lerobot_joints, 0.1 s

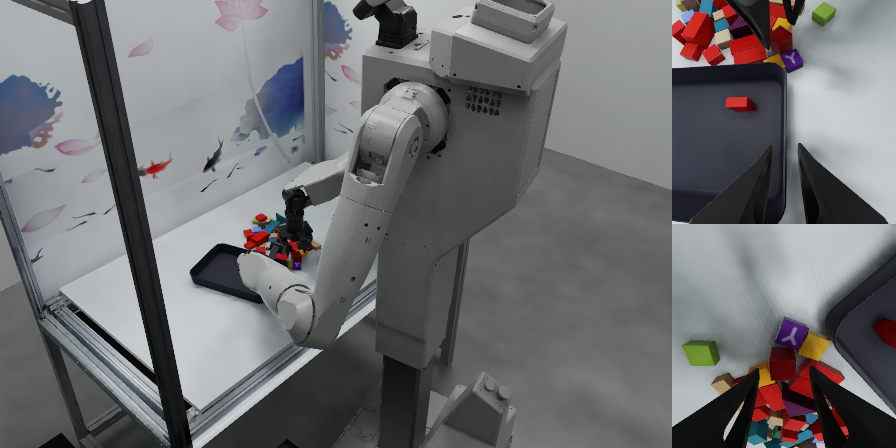R joints -32 -34 71 83 47 3 69, 474 -105 41, 0 0 -100, 61 80 0, 55. L joints 4 32 -39 -88 -13 14 46, 440 67 48, 16 -60 -78, -99 -13 -10, 29. Torso joints -135. Base. Camera -517 1279 1311, 43 -71 -56, -86 -52 0
{"right_j1.pos": -32.1, "right_j2.pos": -33.5, "right_j3.pos": 70.7, "right_j4.pos": 82.8, "right_j5.pos": 47.1, "right_j6.pos": 2.8, "right_j7.pos": 68.8, "right_grip.pos": 62, "left_j1.pos": 4.2, "left_j2.pos": 32.0, "left_j3.pos": -39.0, "left_j4.pos": -88.1, "left_j5.pos": -13.3, "left_j6.pos": 14.5, "left_j7.pos": 45.6, "left_grip.pos": 32, "t1.pos": -135.0, "forward.pos": 0.0, "left.pos": 0.0, "turn_left.pos": 0.0}

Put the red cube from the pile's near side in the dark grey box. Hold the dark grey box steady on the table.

{"right_j1.pos": -31.9, "right_j2.pos": -33.1, "right_j3.pos": 70.9, "right_j4.pos": 81.7, "right_j5.pos": 47.4, "right_j6.pos": 3.1, "right_j7.pos": 68.2, "right_grip.pos": 62, "left_j1.pos": 4.3, "left_j2.pos": 31.4, "left_j3.pos": -39.4, "left_j4.pos": -86.2, "left_j5.pos": -13.5, "left_j6.pos": 13.4, "left_j7.pos": 45.1, "left_grip.pos": 23, "t1.pos": -135.0, "forward.pos": -0.1, "left.pos": -0.1, "turn_left.pos": 0.0}
